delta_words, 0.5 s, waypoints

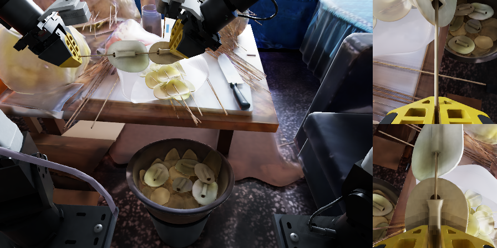R -17 213 456, -71 69 13, -17 -35 92, 9. L -218 235 431, 55 83 8, 15 0 -99, 1. Camera 798, 2 69 73, 100 -3 0

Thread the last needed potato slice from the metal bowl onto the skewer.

R left 6 down 12 away 2 tipnear 2 cw 1 tipright 1 close 2 L right 0 tipaway 0 close 1
